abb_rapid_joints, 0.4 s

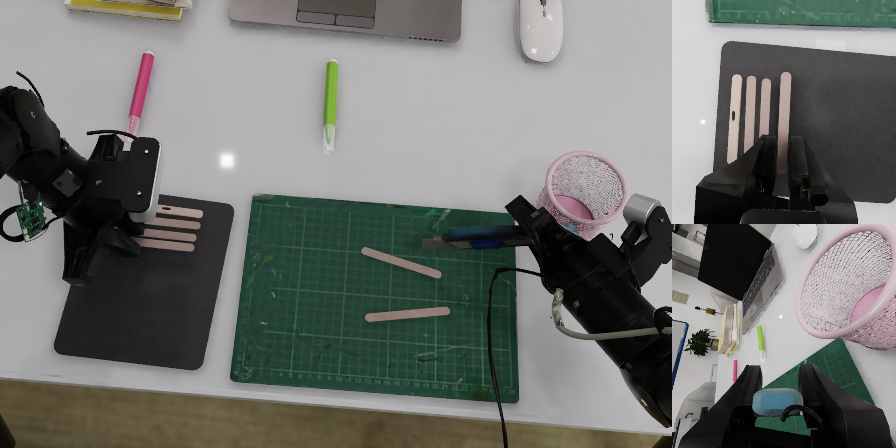R joints 0 88 -26 -37 -42 89, 356 -198 111, 81 40 -43, -17 -54 -82, 29. L joints -2 117 -74 -22 60 101, 347 214 35, -3 -33 -94, -100 5 1, 8. Camera -2 6 853, 42 -1 -91, 5 -100 4
T_ROB_R: MoveAbsJ [0.3,88.3,-26.1,-37.5,-41.5,89.2], vmax, fine, tool0;
T_ROB_R: g_MoveTo 28.7;
T_ROB_L: MoveAbsJ [-1.8,116.6,-74.3,-21.7,60.4,100.6], vmax, fine, tool0;
T_ROB_L: g_MoveTo 7.5;

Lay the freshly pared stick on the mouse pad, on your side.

T_ROB_R: g_MoveTo 0.0;
T_ROB_L: MoveAbsJ [-1.7,118.5,-74.5,-22.1,59.2,101.9], vmax, fine, tool0;
T_ROB_L: g_MoveTo 0.0;
